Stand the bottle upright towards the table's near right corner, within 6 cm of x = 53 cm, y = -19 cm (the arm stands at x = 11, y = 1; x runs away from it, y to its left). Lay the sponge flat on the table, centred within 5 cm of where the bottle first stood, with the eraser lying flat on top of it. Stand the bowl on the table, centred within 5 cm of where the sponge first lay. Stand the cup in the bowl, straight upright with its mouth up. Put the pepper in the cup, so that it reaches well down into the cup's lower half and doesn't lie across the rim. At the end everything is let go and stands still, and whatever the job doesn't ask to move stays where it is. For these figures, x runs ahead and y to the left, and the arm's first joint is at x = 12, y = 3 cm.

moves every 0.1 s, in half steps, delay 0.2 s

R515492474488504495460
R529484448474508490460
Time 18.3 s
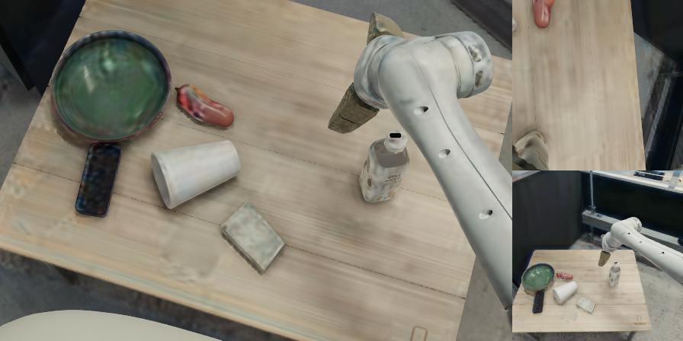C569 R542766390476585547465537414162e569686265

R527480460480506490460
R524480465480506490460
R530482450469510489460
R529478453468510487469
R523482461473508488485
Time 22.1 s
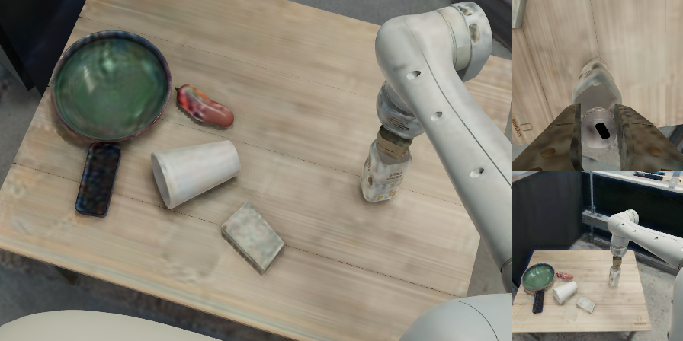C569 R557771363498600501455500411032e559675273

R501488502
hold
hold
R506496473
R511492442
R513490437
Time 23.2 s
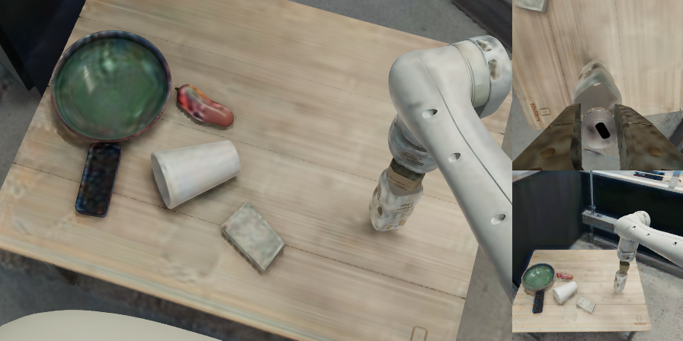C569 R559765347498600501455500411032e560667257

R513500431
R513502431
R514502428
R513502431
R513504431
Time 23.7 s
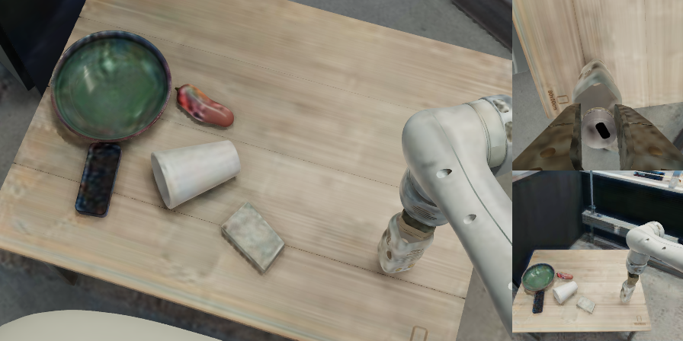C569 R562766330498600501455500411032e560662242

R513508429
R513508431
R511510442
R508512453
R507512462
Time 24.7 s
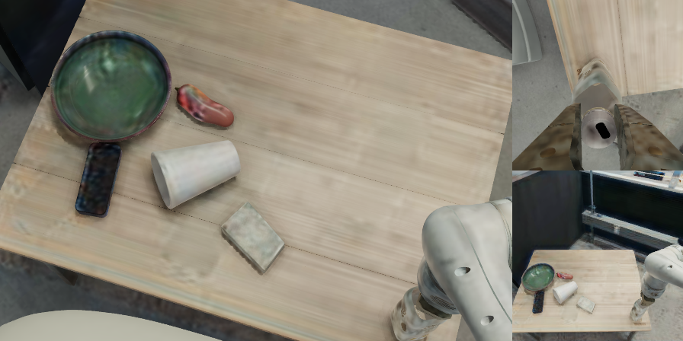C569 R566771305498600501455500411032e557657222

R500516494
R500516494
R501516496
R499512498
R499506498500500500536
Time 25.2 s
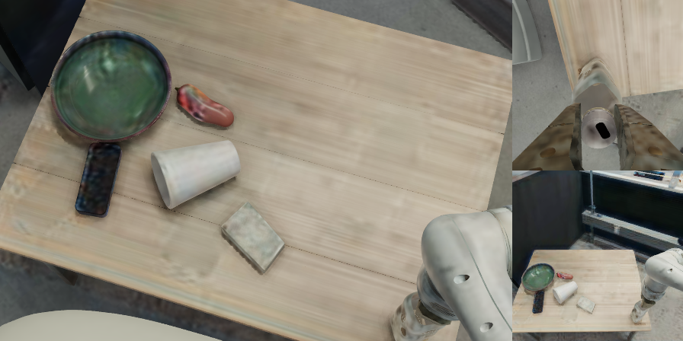C569 R566774304498600501455500411032e557658221

R499504498500500500536
R500502500500500500529
R500502500500500500509
hold
hold
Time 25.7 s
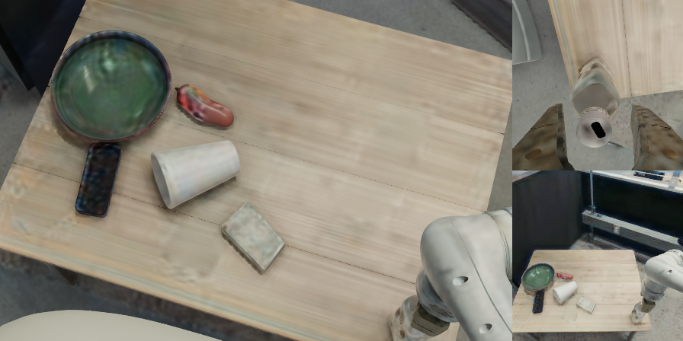C569 R566775304498600501455500411065e558658222

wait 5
R480472511
R463444522
R449464538502504499527
R444504541502506499527
R438524537500504500514
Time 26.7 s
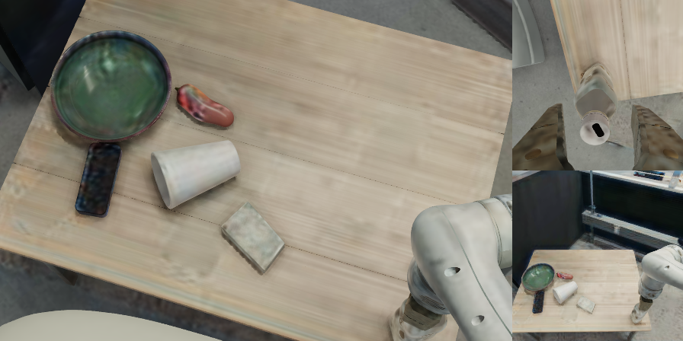C569 R561769306498600501453500412072e556657222

R461516521
R463520522500502500500
R455530529500506500500
R442538534498504501500
R463524521
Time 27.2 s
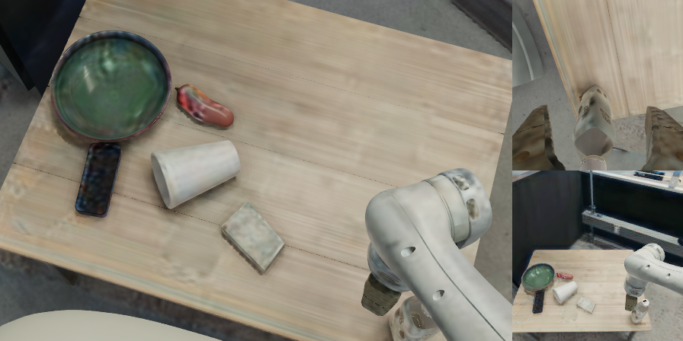C569 R550773313498600502448501415092e556658231

R463524521500502500500
R454532527500508500500
R441540532499506503500
R463526521
R464526520500504500500
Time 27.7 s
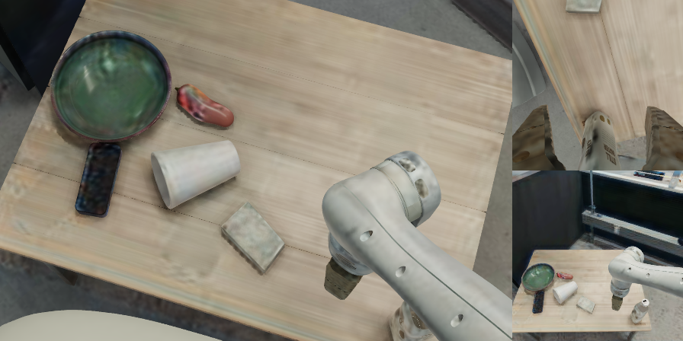C569 R538782321498600502442500419092e558661243

R456532527499508498500
R443540531498506501500
R464526518
R466526517500502500500
R456534527500508500500
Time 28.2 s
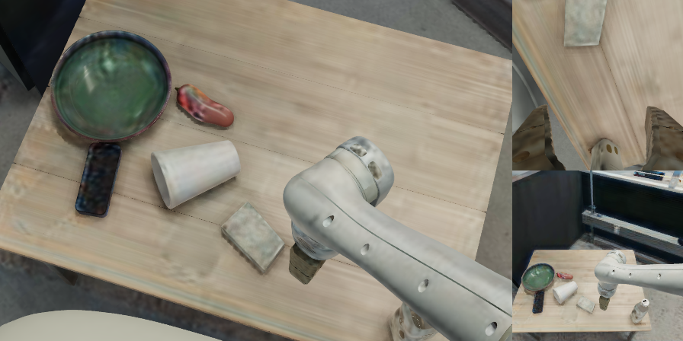C569 R528789326498600502437500422092e558665255

R443542531498506501500
R464526520
R465526522500504500500
R459534528500508500500
R449538529500504500500
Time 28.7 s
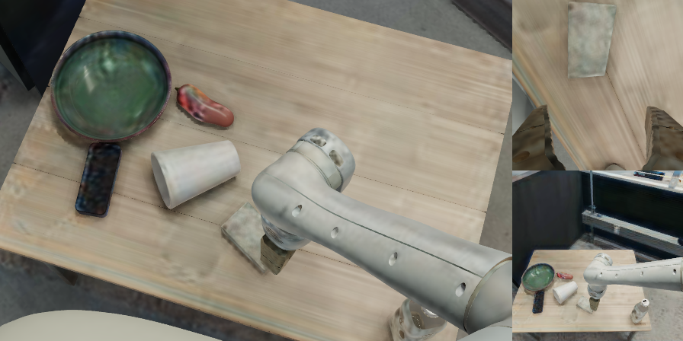C569 R519797332499600502432501427092e556670268

R464526520
R475524514500502500500
R480526515
R479526513498502501500
R483520512
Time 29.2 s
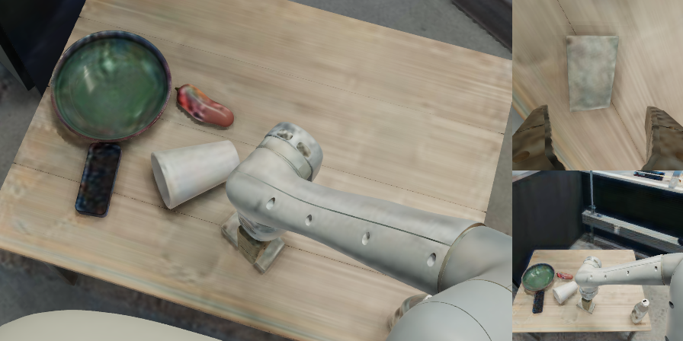C569 R511804337499600502430501429092e554674277

R489516510
R490514508500502500500
R492512507
R492510507
R492510507
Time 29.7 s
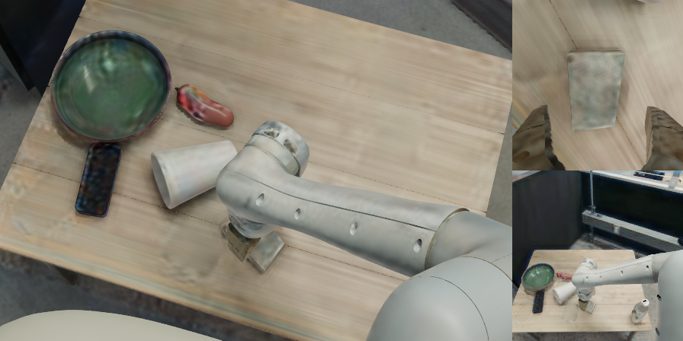C569 R507808339499600501429500430092e553678283

R492510507
R496506506
R497502505
hold
hold
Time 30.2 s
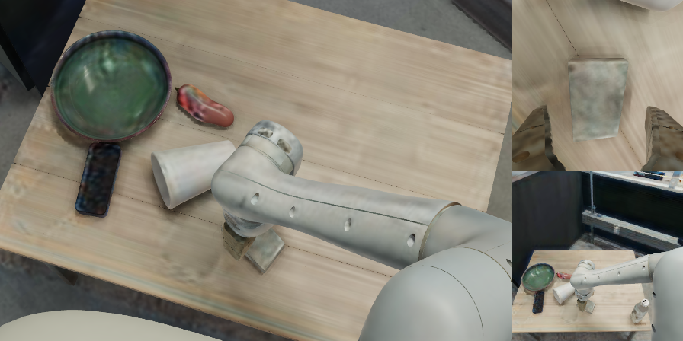C569 R506811340499600501429500430092e552680286

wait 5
R500518500
R500534500
R499544496
R498546494
R498528494500500500460
R498510494500500500460
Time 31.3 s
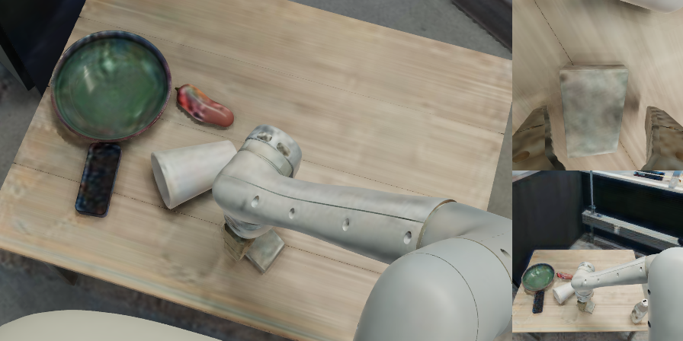C569 R506817341499600502428500430092e552683288

R499502498500500500460
R499500498498500501460
R501500497498500501460
R501500497500500500460
R501502497500500500460
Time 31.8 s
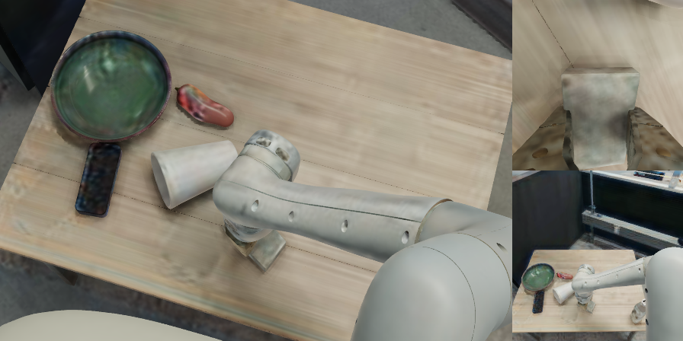C569 R505819341498600502428500431050e552684290

R501478497
R501456497
R501442502
R501440502
R501462502
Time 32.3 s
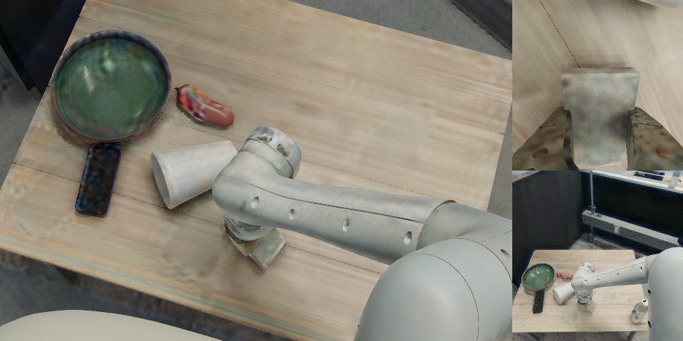C569 R505814340498600501428499431050e552682288

R501486502
hold
hold
R529496512500492500490
R555494522500484500490
R572494527500486500490
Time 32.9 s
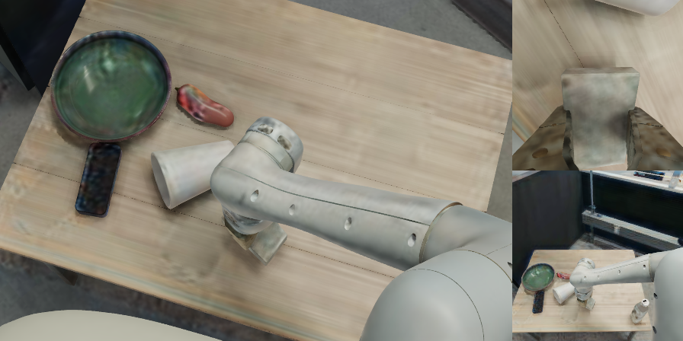C569 R506808341498600502429500429050e552678284

R545498517500492500490
R544502517500490500490
R555504522500480500490
R571506525499478498490
R547506514498488501490
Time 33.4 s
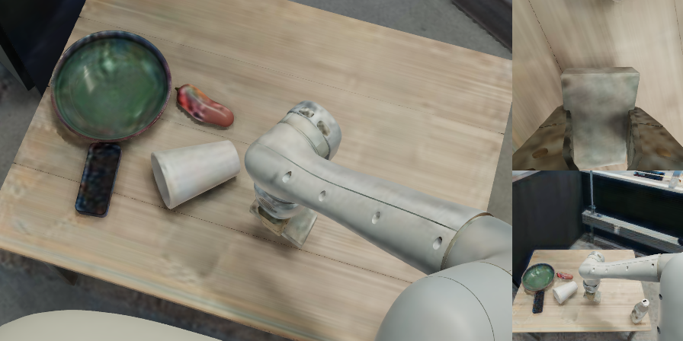C569 R519807347498600502441500419050e556680282

R544506517498486501490
R558506523500476500490
R567508526500478500490
R567510525500480500490
R567514525500478500490
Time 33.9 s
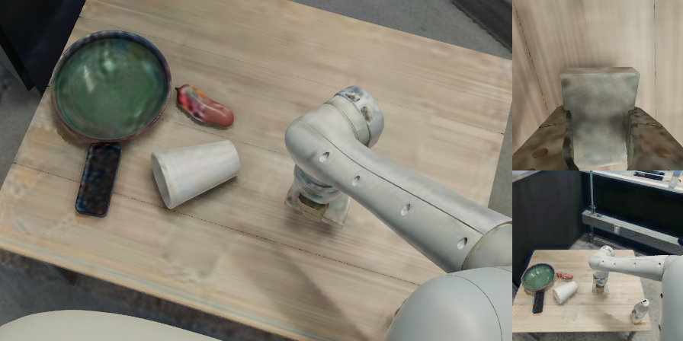C569 R535808355498600501460501408050e560684281

R569514524498478501490
R545510515498488501490
R538516513500492500490
R538518515500488500490
R542520514499492498490
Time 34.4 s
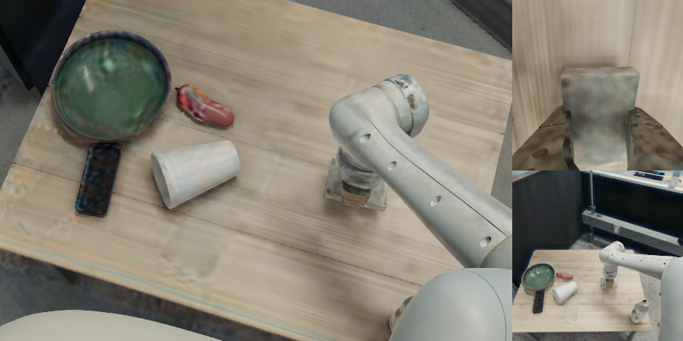C569 R547811360498600501475501403050e563689282

R533516512500494500490
R526514508498494501490
R516508503
R509512501
R503514501
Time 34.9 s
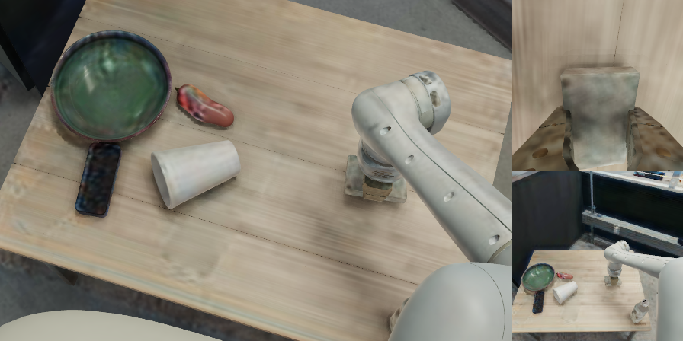C569 R555814364498600501482500402050e564693284

R503518501
R503516503
R503516501
R503514501
R503510501
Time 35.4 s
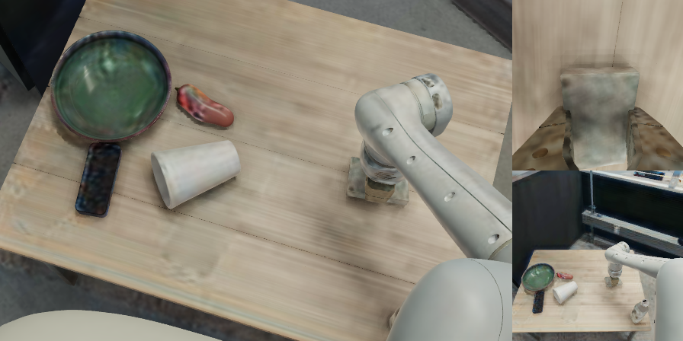C569 R556818364498600500482500402050e565695285

R503504501500498500540
R501502502500498500540
R500502500500500500536
R500500500500500500516
hold
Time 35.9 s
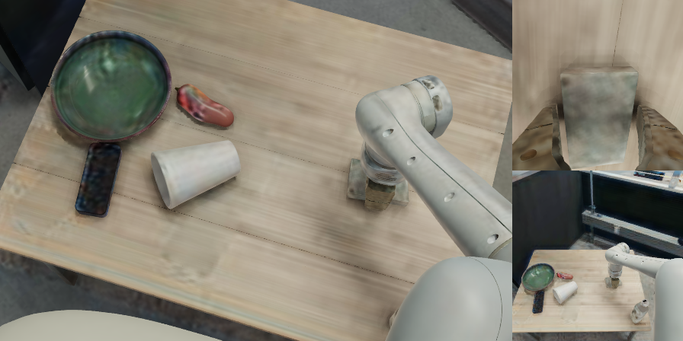C569 R557819364498600500483500402082e565696286

hold
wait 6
R477466501500496500500
R454430500500492500500
R434434505502484499489
R430458506502480499489
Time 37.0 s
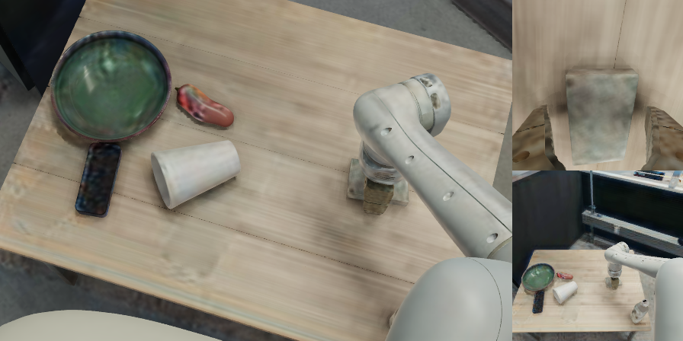C569 R553813364498600500485499401092e564694286

R427472503500478500494
R454482502500486500500
R454484502500486500500
R441484500500480500500
R423478502500474500500
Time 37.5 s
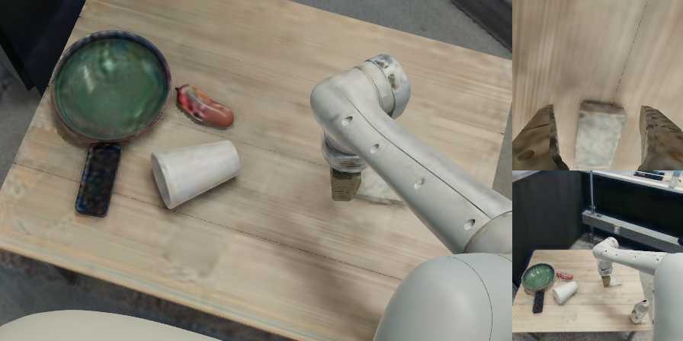C569 R540806365498600500498500400081e559688286

R452486501500484500500
R453488503500484500500
R441486500500478500500
R427484501500474500500
R427484501500472500500
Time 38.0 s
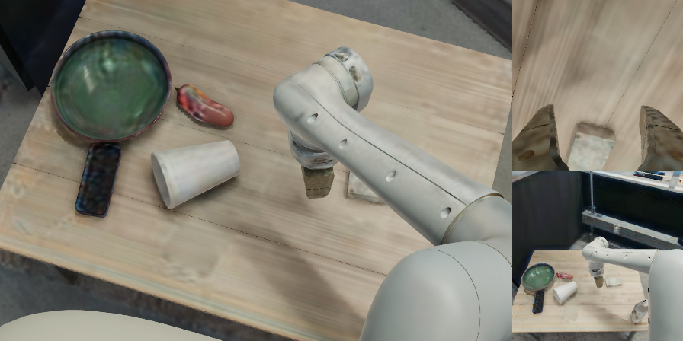C569 R526803365497600500515500401081e555685289

R425484501500470500500
R434484503500474500500
R434484503500474500500
R429484500500472500500
R435486500500476500500
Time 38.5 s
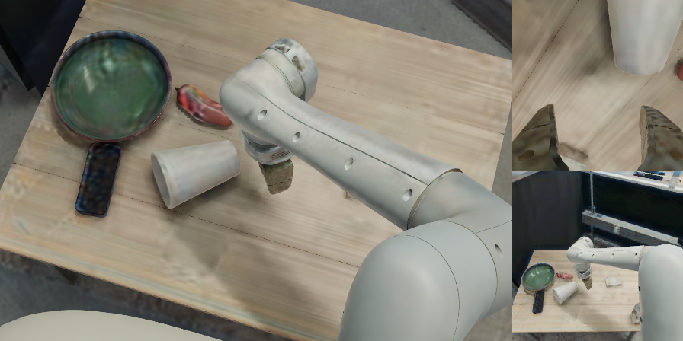C569 R509799366497600499538500408081e549683293

R437486500500474500500
R431486501499472498500
R437488501500476500500
R435486500502474499500
R431484501502472499500
